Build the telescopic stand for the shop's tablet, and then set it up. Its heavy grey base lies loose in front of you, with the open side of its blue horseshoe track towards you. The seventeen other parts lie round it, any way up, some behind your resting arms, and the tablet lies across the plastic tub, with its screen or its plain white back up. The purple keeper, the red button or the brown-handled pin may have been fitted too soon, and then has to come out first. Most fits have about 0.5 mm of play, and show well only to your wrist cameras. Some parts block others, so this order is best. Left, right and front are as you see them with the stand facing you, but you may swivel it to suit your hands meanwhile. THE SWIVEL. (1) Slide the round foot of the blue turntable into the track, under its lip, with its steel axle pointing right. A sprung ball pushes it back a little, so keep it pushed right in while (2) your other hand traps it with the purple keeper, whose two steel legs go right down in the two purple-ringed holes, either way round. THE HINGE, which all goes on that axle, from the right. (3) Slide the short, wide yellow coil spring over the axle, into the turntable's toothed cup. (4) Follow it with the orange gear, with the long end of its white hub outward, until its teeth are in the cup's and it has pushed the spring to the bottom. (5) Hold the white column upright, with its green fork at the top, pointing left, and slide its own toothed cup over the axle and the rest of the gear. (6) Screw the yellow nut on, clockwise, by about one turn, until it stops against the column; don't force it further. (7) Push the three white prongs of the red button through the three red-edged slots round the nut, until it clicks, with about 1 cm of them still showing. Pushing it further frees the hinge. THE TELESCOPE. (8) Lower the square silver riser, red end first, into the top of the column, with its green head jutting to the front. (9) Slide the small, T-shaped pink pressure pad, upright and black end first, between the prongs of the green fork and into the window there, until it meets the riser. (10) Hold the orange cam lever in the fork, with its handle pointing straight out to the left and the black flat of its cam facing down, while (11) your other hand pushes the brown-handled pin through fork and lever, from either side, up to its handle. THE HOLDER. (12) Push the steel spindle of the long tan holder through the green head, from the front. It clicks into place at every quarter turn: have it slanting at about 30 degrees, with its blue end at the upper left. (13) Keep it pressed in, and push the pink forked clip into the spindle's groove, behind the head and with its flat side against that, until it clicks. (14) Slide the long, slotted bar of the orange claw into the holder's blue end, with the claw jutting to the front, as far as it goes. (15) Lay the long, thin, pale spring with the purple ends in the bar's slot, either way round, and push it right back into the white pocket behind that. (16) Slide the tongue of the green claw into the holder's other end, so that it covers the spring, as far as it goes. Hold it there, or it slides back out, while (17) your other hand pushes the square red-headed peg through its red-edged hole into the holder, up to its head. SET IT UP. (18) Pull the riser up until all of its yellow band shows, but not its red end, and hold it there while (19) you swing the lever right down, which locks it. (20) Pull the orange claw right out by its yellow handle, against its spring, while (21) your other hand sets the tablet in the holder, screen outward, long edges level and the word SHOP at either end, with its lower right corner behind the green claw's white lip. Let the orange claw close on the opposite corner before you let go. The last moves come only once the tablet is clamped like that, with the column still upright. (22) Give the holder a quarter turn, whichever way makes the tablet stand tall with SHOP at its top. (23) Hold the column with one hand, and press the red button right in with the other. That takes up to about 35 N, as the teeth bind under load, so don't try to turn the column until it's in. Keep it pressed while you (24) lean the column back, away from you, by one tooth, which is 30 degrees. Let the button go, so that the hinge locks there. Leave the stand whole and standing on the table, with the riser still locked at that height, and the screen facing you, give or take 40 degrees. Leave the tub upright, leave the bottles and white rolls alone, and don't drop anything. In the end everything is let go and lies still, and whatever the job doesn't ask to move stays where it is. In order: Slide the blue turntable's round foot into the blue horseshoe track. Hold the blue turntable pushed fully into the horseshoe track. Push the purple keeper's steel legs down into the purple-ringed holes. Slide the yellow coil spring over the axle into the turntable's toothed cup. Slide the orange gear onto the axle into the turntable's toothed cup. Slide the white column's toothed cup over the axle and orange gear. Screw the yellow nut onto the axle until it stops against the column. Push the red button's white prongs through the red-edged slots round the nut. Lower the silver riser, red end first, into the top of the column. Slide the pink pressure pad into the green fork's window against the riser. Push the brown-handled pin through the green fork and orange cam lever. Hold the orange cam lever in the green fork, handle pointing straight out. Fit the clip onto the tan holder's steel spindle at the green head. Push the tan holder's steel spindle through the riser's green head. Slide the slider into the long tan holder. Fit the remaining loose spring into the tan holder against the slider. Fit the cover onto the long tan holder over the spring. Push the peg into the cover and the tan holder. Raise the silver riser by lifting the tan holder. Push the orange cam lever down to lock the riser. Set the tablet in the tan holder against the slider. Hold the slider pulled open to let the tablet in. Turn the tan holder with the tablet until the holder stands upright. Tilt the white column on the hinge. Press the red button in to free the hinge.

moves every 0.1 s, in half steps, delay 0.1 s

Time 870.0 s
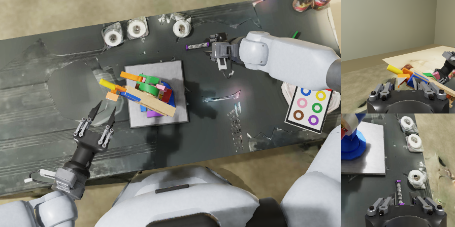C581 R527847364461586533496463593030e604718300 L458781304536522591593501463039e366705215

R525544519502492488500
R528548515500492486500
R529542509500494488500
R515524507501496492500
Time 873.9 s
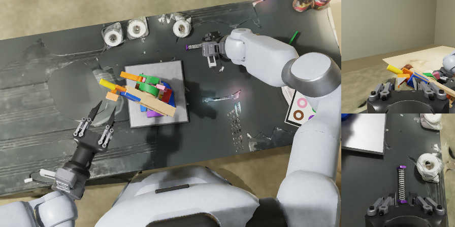C581 R527873375469589533486461591030e582735305 L458781304536522591593501463039e366706214

R497502495498500502470
R499502496500500500481
R497502495500500500488
R497502495498500500488
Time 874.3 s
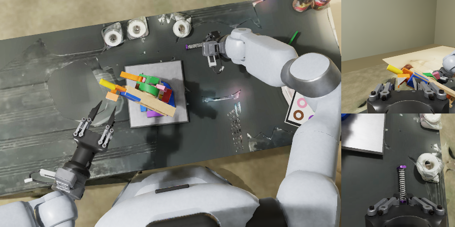C581 R527873375469589533487461591012e582736304 L458781304536522591593501463039e366706214

R499502496498500500488
R499502496
R499502496
R499502496
R499502496
R499502496
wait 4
R497472493502494500490 L499488480496502497500
R493442491504488499490 L497476461493504493500
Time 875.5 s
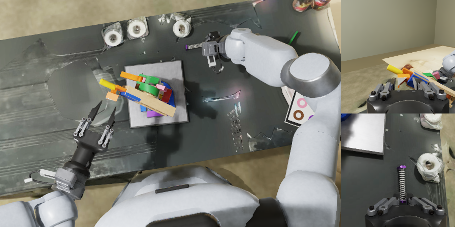C581 R526873373469589532485462591012e583734305 L458780303537522590592500462039e365704212

R498446502504490499490 L497480469495502493500
R489446494504486499490 L504484487494506489485
R488442478506478499490 L512482492489510484485
R487432480508476499490 L505478495489508484490
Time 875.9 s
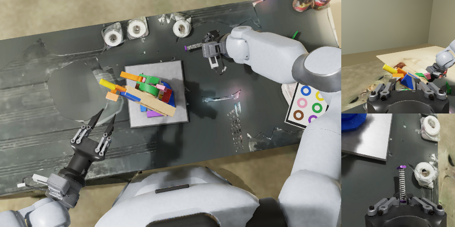C581 R525863372467589532477460589012e589727306 L459777298543525587590492458030e365699205

R485432479508476499490 L509474497489510484500
R482430477509474497490 L511476498487510482500
R486428477509474497490 L510474500489510482500
R484428475509474497490e538456490 L511476498489510484500
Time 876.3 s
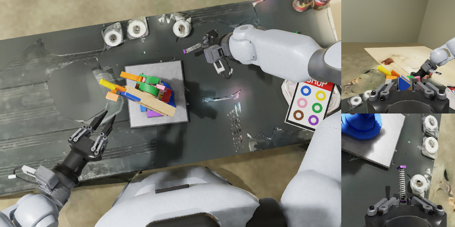C581 R522848366462588530459455579012e597715306 L462773296554527580584473453024e366692197

R484430475508474499490e539460486 L509478497487510484500
R480428476508476499490 L511476498487510482500
R481426479508474499490 L510476500489510482500
R484428475508474499490 L508480501489510484500
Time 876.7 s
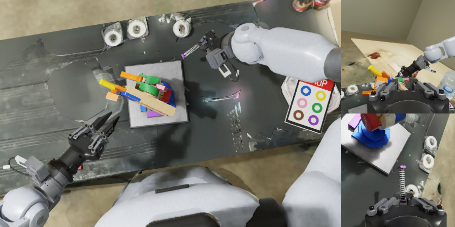C581 R519836361459587528446452569012e602707304 L464769295562527573577459450024e367689192

R486430475509474497490 L508482501487510484500
R482430473509474497490 L508480501487510484500
R482428475508474499490 L508480501489512484500
R486430475508474499490e528470478 L508480501489510484500
